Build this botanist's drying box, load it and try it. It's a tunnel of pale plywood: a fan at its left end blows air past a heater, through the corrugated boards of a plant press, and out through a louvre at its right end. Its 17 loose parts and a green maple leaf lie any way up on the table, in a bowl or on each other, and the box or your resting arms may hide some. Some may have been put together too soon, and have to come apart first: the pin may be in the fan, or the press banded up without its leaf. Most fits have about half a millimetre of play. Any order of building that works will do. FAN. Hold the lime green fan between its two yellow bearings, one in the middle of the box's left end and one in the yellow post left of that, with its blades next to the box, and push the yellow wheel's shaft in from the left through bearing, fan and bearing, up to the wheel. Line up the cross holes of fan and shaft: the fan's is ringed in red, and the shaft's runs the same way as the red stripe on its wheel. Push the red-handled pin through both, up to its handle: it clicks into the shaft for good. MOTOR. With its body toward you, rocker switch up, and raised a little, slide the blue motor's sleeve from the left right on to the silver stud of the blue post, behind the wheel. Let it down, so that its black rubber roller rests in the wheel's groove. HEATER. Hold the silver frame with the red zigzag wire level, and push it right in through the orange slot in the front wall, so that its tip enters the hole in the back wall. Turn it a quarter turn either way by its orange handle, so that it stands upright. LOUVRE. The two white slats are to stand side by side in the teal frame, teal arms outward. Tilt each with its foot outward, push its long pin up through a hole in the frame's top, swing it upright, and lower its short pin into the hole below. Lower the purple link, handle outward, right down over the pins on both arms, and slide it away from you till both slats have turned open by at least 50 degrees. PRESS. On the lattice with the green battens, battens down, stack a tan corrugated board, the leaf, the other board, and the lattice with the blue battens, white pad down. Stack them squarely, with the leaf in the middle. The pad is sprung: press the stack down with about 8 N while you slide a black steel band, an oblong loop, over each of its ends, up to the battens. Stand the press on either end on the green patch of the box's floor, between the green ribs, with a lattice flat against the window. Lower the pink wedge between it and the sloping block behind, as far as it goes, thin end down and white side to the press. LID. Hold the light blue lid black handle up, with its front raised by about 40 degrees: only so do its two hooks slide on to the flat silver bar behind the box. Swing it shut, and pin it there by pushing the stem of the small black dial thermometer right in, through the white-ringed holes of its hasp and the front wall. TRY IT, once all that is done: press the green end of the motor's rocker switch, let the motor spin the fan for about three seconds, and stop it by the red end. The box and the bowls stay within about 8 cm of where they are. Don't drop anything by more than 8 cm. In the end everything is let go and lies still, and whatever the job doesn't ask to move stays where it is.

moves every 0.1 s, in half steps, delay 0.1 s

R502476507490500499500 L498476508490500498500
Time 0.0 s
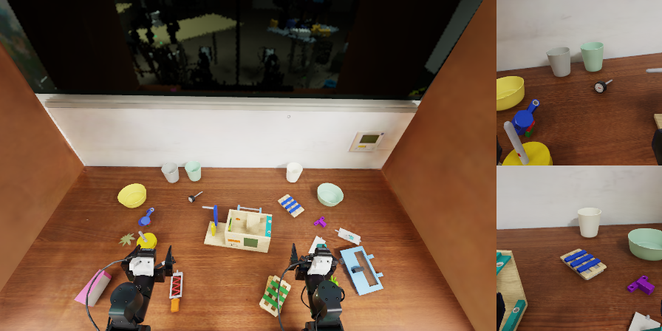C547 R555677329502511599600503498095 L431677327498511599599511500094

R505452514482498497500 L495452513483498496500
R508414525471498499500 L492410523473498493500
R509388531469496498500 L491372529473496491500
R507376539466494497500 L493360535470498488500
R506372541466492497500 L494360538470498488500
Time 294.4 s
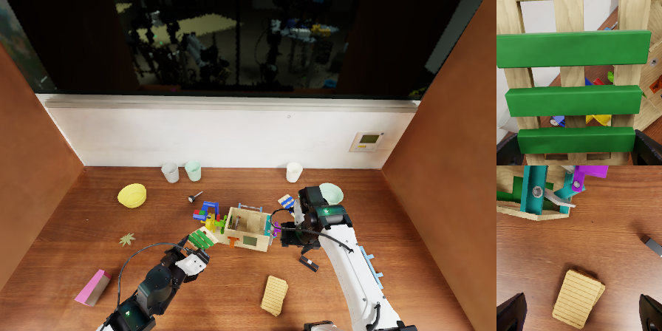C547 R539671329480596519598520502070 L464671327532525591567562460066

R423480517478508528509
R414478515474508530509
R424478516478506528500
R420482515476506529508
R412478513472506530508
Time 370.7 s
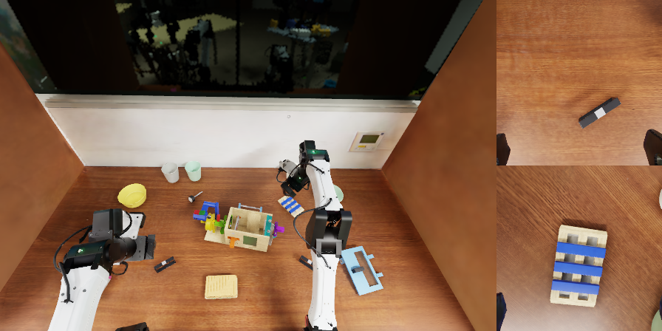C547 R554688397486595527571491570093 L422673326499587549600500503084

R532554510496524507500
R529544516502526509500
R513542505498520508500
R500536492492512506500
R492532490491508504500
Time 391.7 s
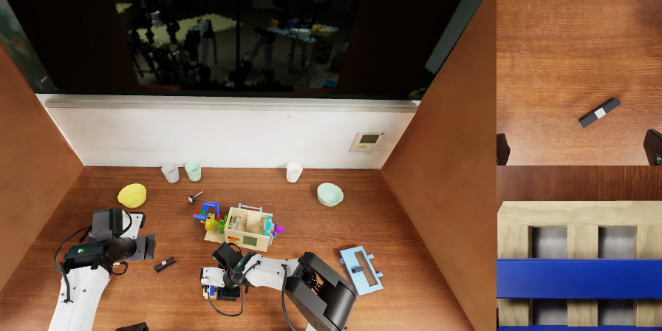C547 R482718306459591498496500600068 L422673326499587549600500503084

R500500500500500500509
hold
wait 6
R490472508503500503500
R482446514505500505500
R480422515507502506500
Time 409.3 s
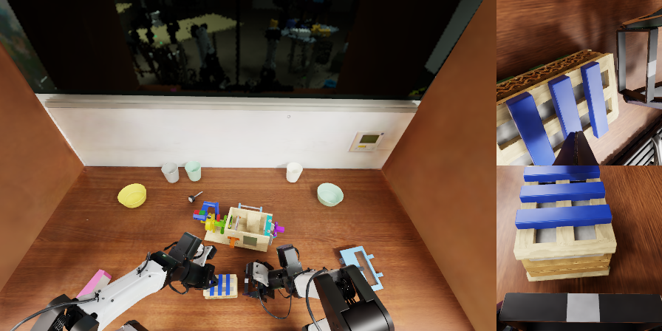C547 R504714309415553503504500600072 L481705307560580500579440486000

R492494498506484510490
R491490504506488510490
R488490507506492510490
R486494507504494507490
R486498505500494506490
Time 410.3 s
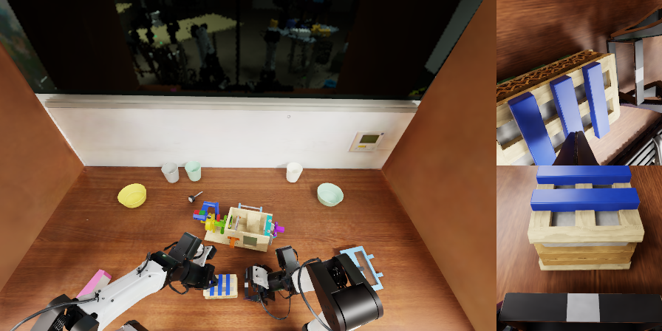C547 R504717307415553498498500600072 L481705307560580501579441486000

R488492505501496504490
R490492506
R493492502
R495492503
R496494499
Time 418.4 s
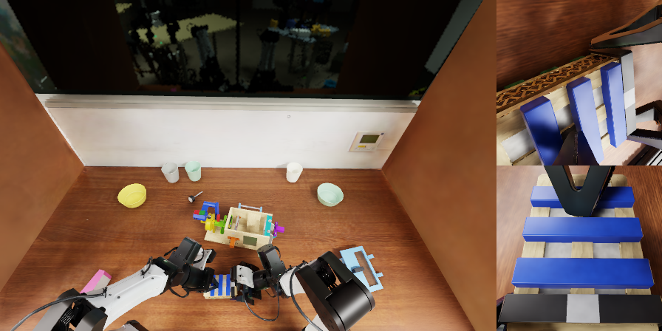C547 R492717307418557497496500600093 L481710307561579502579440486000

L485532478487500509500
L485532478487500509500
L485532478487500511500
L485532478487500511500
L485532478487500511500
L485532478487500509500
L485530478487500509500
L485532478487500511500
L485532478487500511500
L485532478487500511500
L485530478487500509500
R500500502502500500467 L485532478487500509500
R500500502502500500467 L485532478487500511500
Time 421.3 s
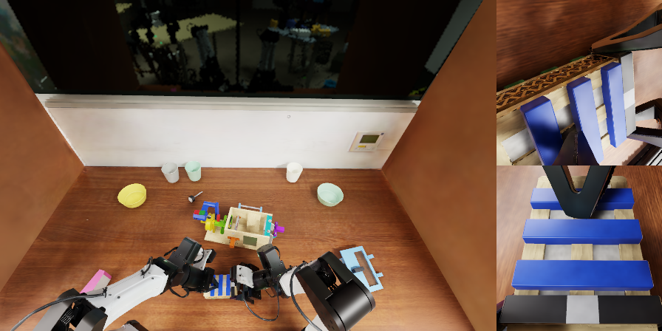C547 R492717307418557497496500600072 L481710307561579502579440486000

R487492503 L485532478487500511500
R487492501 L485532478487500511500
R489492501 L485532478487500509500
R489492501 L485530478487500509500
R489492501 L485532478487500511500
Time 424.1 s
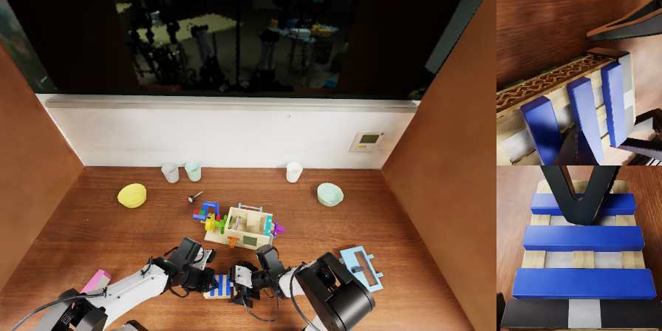C547 R491716307418557498496499600093 L481710307561579502579440486000

L485532478487500511500
L485532478487500511500
L485532478487500511500
R510490502501498502500 L495506495495500503500
R517478506 L506484510505500497500
R517474506503496505500 L510474517507500496500
R522456518509498506500 L510462517507500496500
R530444526511500507500 L510450517508500494500
R543440532509512504500 L505440522511498497507
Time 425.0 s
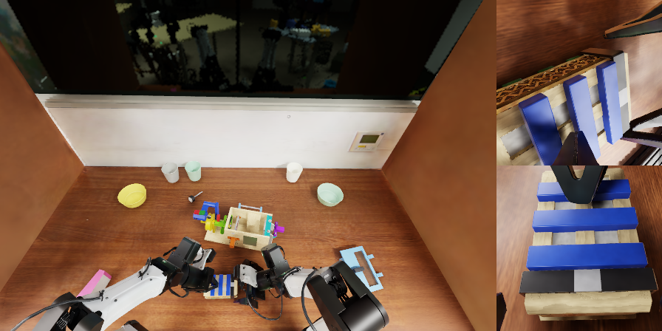C547 R497714306420559498499503600093 L481708307561579503578439486000

R552444530506522500500 L500438523513494499507
R553444534503530497500 L484466514513486507514
R551440544505536497500 L469494507513478516511
R533456539505528497500 L471506501506480516505
R538456539499532496500 L461516507508474518515
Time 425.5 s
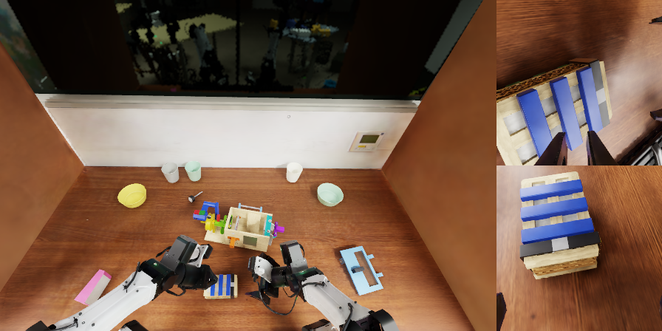C547 R508704310422561513518502598093 L479701308559579513580443484014

R549456535494540492500 L458514520515468520515
R560446540494546490500 L450510524523462522522
R563440545496550491500 L446508527525458525515
R565444544494550490500 L441512528524454527521
R568446542494552490500 L438512532524452527515
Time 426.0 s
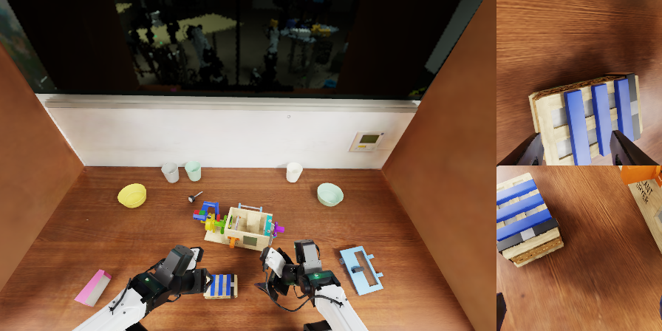C547 R519696314431566529544506590093 L472702309546582533588453492047

R568446540494552490500 L434510533524450527522
R569446538494552490500 L432508532526450527515
R571446537492552490500 L432506532528450528520
R573446537493552488500 L430506532528450528514
R573450537491552487500 L427512529527450532514
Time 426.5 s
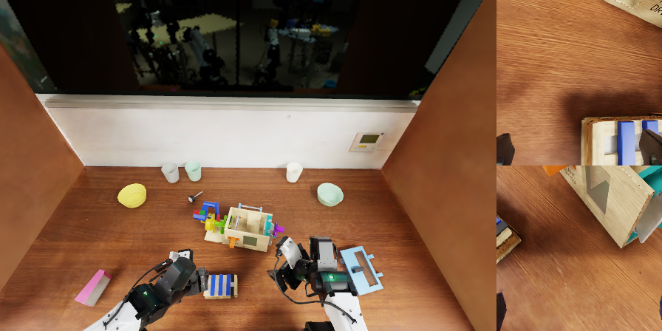C547 R532688319448573545571508570093 L463704314523580555594468508082

R574456535486552488500 L423518526524450535508
R575458536486554488500 L423514526526450536505
R576460534485554488500 L423508526529450532500
R578458532487554486500 L426500524531452531500
R580454533489554487500 L426494524534452529500
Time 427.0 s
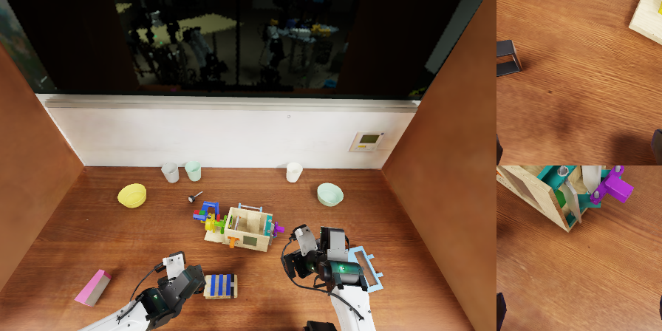C547 R546680324472582551592507539093 L451708318490570571594483530093

R578452532491554485500 L427494520533454531500
R573454529493550486500 L431492518532458529500
R556464523497538489500 L446490511523468522500
R547476510496532491500 L450490510522470520500
R541482502494528492500 L452490510520472518500
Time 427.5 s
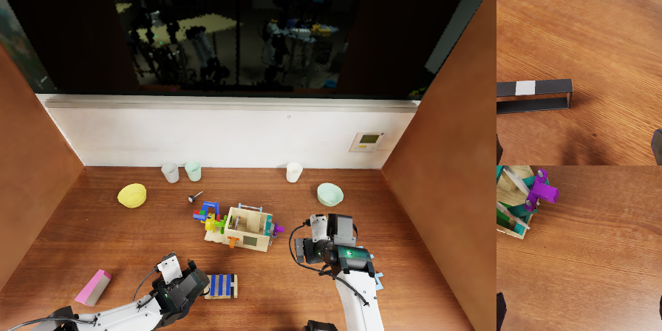C547 R556675328490586551599503515093 L443708321467557576588489546093

R531486502495522495500 L454502501510478519500
R523484508499514496500 L461508492502486517500
R515486508501508496500 L468512490497490514500
R512484509501506496500 L471512491497492512500
R510484509 L479508495498494510500
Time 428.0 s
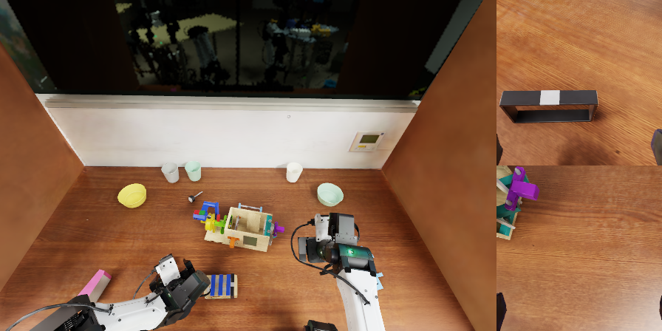C547 R559675327496587549600502506093 L438710321458552575585494552093

R510484509 L479508495498494510500
R507488506 L479508493498494510500
R505494503 L476512490497494512500
R504498501 L477508492498494510500
L481504495498494508500
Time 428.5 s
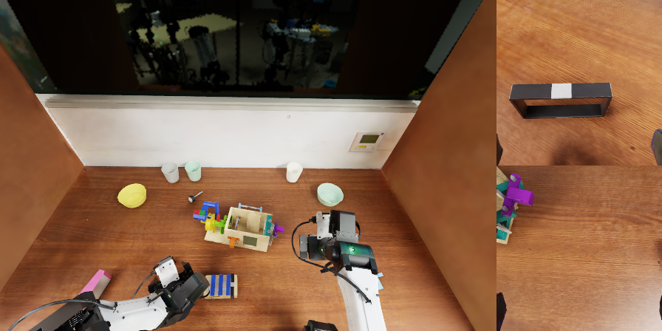C547 R560673328498587549600500504093 L436712320457553573585497552093

L484500498500494506500
L486500498500496506500
L486500498500496506500
L486498498500496506500
L490498499500496506500
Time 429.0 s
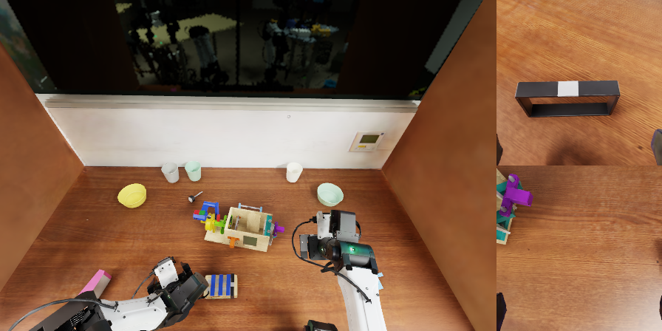C547 R560673328498587549600500504093 L435712319455552573585498553093

L492498500500498506500
L496498501
hold
hold
hold
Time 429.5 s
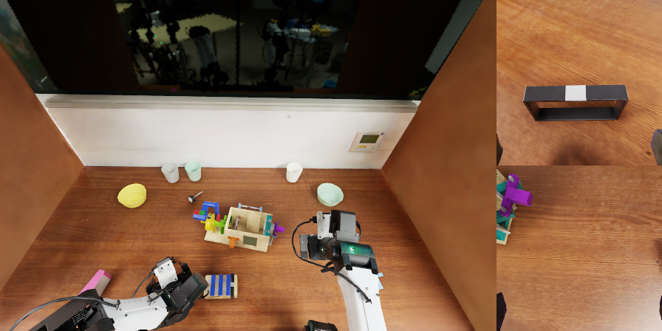C547 R561673328498587549600500504093 L434712319453551572584500554093

L495506503
L490510506498500501500
L488514505
L488516505493502504500
L492516506493504502500
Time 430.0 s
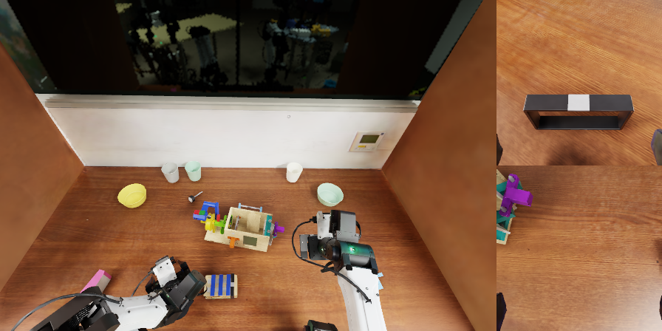C547 R561673328498587549600500504093 L433712321452550572583499556093

L497516503494504500500
L501514504494506500500
L502512509497506497500
L503510505495506497500
L504512499492506500500
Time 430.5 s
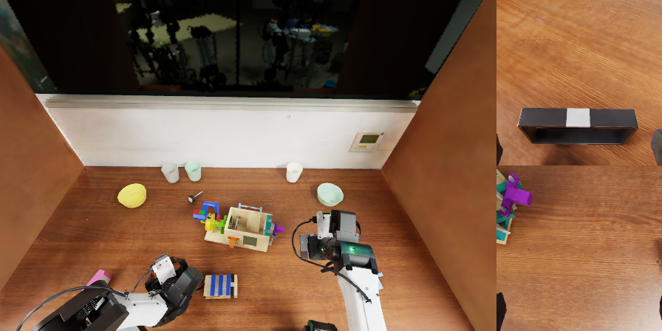C547 R561673328498587549600500504093 L431713323451548573583499556093

L507512498494506499500
L507510498495504497500
L507508498497504497500
L507508498497504497500
L504506499
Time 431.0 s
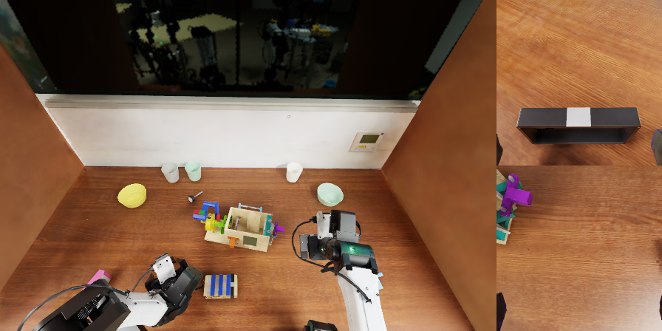C547 R561673328498587549600500504093 L431714323452549572583500555093

L504506499
L502504499
hold
hold
hold
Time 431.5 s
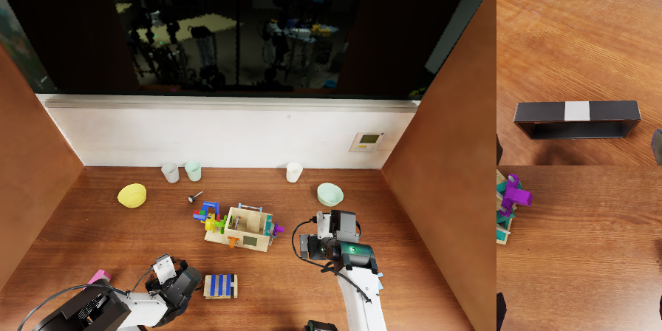C547 R561673328498587549600500504093 L432714323453551572584501554093

L495504503
L490510506498500501500
L485514509
L487514511495500503500
L489514512495500503500
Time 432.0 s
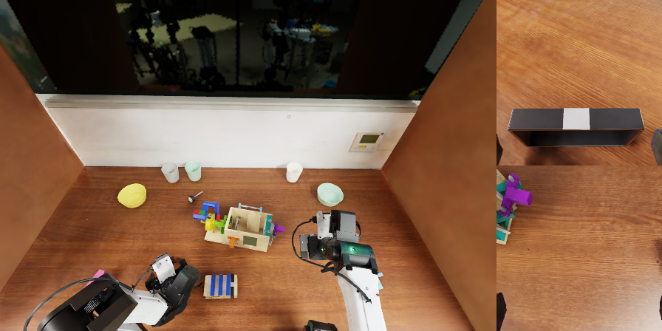C547 R561673328498587549600500504093 L431716325453550573584498555093

L490512508495502505500
L492510508
L493506511497502503500
L494506509
L495504505
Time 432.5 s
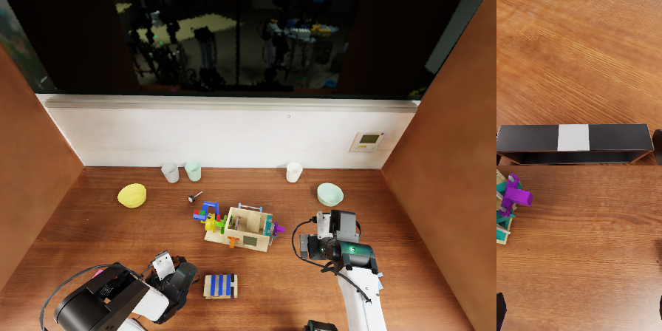C547 R561673328498587549600500504093 L429717327453550573584499555093

L498504501
hold
hold
L498500501500498498467
L498500501500498498467
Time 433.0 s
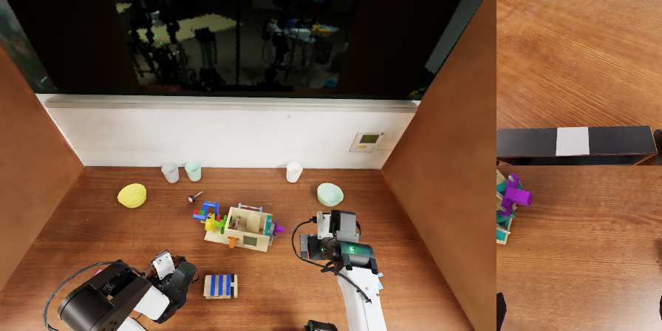C547 R561673328498587549600500504093 L429718327453551572584501554085

L500498502500498498485
L500498502500500500489
L501498502500500500489
L501498502500500500489
hold
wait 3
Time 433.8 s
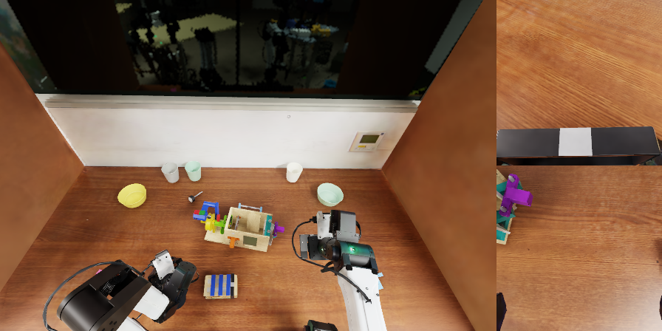C547 R561673328498587549600500504093 L429718327453551572584501554072

R476516490495494505489 L507474512505500495490
R450530479489490512489 L514450524512500493490
R443538473488490514494 L519442532517500490490
R431546470483490518479 L513446522514504493490
R420550467480490520479 L502460500505508497490
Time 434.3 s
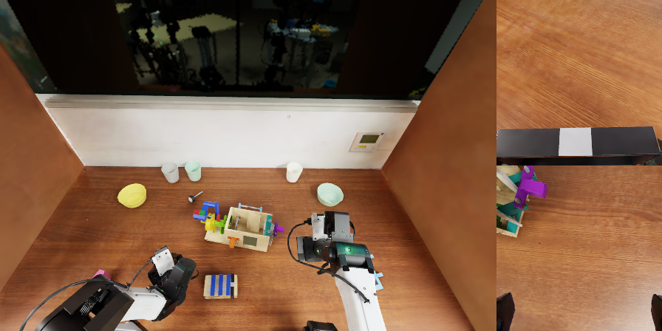C547 R555675326494588546600503508077 L430712329454550573584498554072

R411550469478490523491 L496464491500512500490
R409552468478492523478 L499472489500520502490
R409550468479494526478 L501482488497526503490
R407546468481494526489 L504490485494532507490
R434536475485498519500 L505500487494526507490
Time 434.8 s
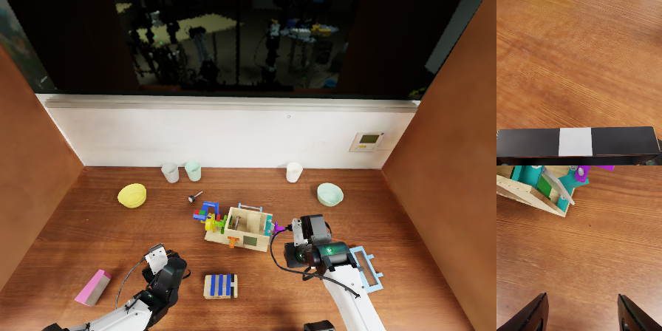C547 R539681322479591537597515517041 L429704328461549578588495547072

R435536473483496518478 L514498495494528507490
R427540471480494520478 L517500498494532507490
R412546463478490521489 L518494501497536505490
R436540467481494518500 L519500499495530505490
R437538465481496518488 L525494506497532505490
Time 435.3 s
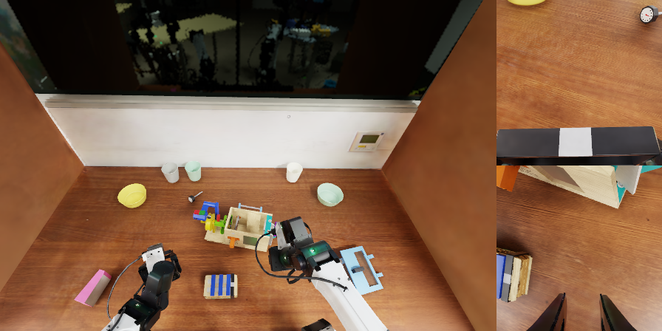C547 R524686319466590528593528521019 L431700328475547584595496531072

R429538463480494520488 L531484514501536504490
R414544457476490521495 L534470521504540501490
R440540462478494515500 L532474519504532501490
R440540460478494515496 L534472519506534501490
R432540460479492517500 L534464521508536502490
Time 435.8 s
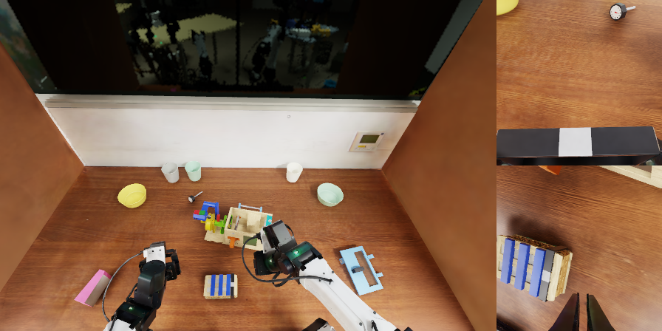C547 R511689316456588521589539524002 L433699330487548587599498516072

R419544454477488519500 L533454525510540501490
R443538456478492513500 L531458523510534501490
R444538455476492512500 L535466515508538502490
R435538456478492515500 L533472508508540502490
R428544453475488516500 L531470508508542502490
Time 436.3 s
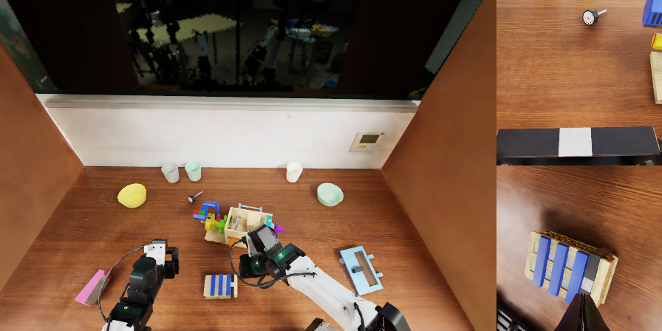C547 R497693314446583512583550526000 L435696332501547588600498500072

R437546455476490514500 L536470503509550504490
R444544461478494513500 L540470496509558504490
R468546463478496505500 L545472485509564504490
R494550459478498498500 L551472478511570505490
R505546464481498495500 L557480471510572502490
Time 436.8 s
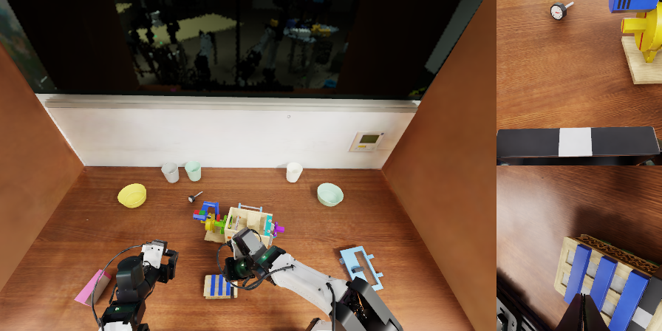C547 R486699311439579503577559524000 L437696329524550583596499473072

R506538469485498494500 L560488466508572500490
R503530472488496497500 L564488461513572499490
R503522474490496498500 L564488459515572500490
R503520474492496498500 L564484459521570499490
R502518476492496498500 L562482458523568500490
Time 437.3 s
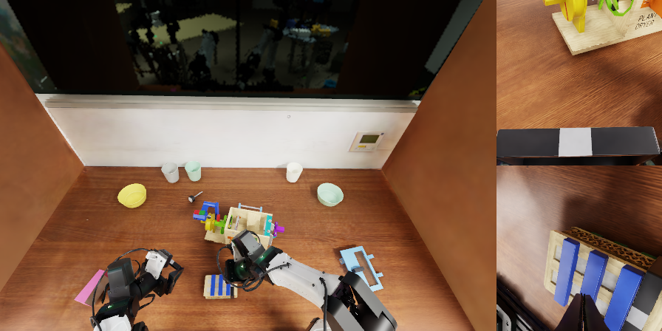C547 R486702310440580500578558522000 L445700320551553568582495443073

R503518474492496498500 L560488460523568498490
R502518476492496498500 L557492463525568498490
R504516478494498499500 L549496471525566498490
R502510486 L543500478527564499490
R500504494 L536506489530564497490
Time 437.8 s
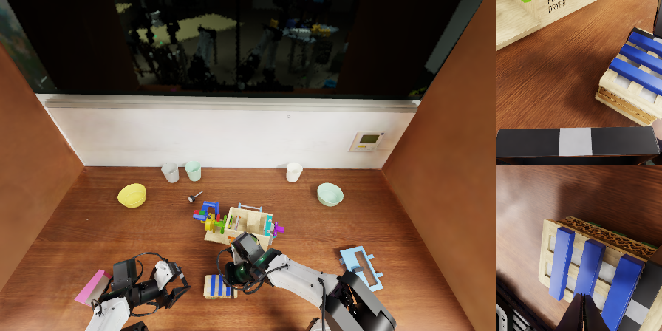C547 R486704307441581497579558521000 L455705310575552540551491415073

L533514492528564497490
L525520498528562497490
L518528501528558497490
L514526503528550497490
L512524503528542497490
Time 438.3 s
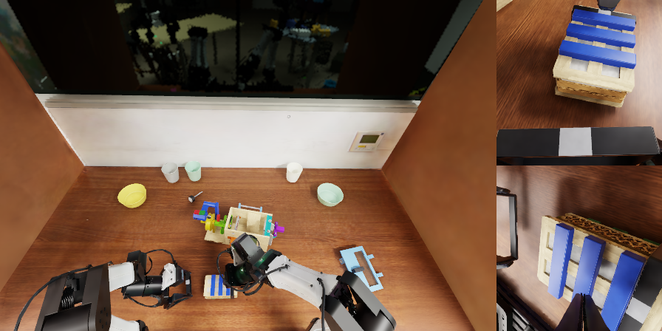C547 R486704307441581497578558521000 L458711307586550513520492402072

L516520502523528500490
L523516500514518502490
L525512498506508501490
L523510489
L523510483492500498490
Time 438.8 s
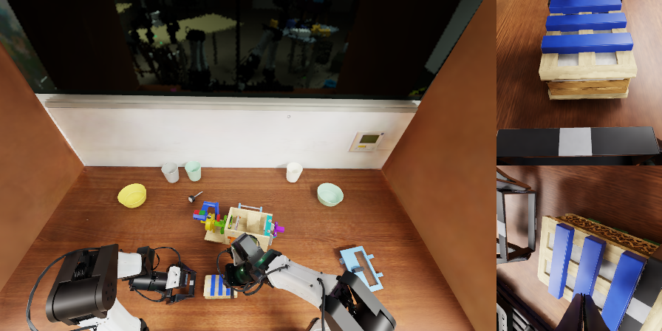C547 R486704307441581497578558521000 L461715308586550506504503400072

L523508483490498498490
L524506486492498498490
L520504487492498498490
L516500487492498498490
L511498490493498496490
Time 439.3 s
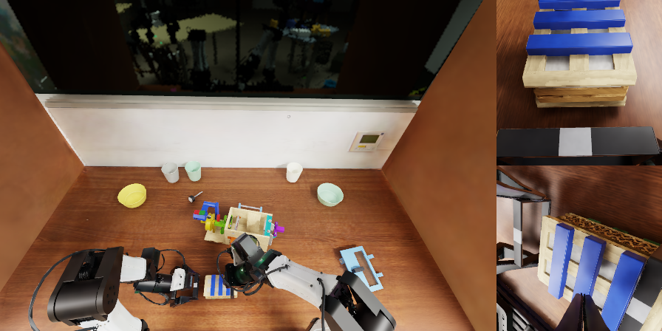C547 R486704307441581497578558521000 L464717307585552505505501400072

L508496492
L508496492
L508496492
L508496492
L507496498
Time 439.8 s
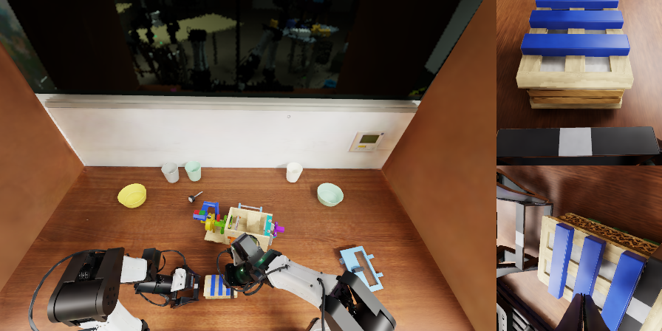C547 R486704307441581497578558521000 L464718306585552504506499400072

L504496501
L504496501
L502496500
hold
hold
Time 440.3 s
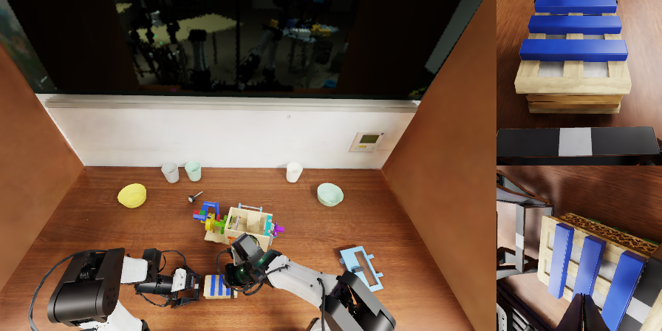C547 R486704307441581497578558521000 L465717306586551504506499400072

hold
hold
R502510499 L504500499
R503522495498500500500 L509498498502502499490
R505530495 L516498496
R505536495497502497500 L517498498499502498490
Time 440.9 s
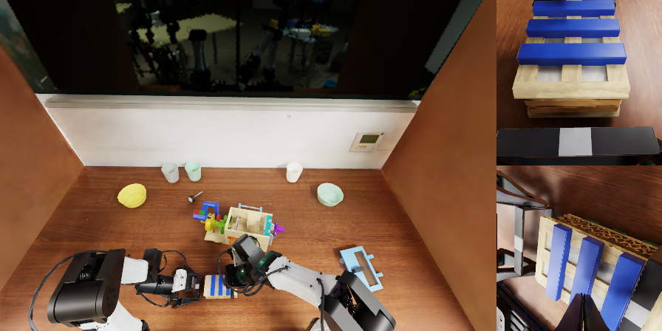C547 R486706307440580498578559522000 L466717306586550504505500400072

R508536492495502495500 L517500498
R513534491494502492500 L514500502494500499490
R510526492494502492500 L511502499494500499490
R515528491492502492500 L508502500
R518532488492502490500 L506502501
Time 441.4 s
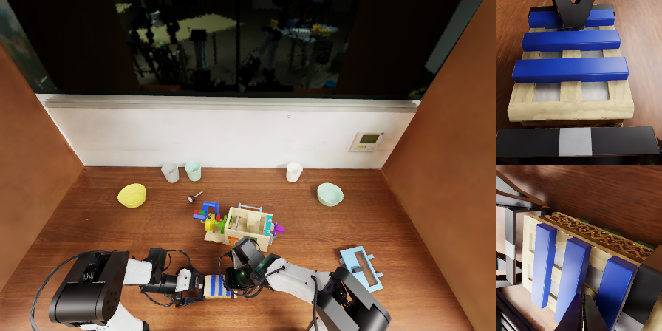C547 R486709306440580497578559521000 L469717306587549503503501400072

R520536487490502489500 L506502500
R522538485491502487500 L506502501
R525538484489502487500 L504502499
R527540482489502485500
R525540484489502485500
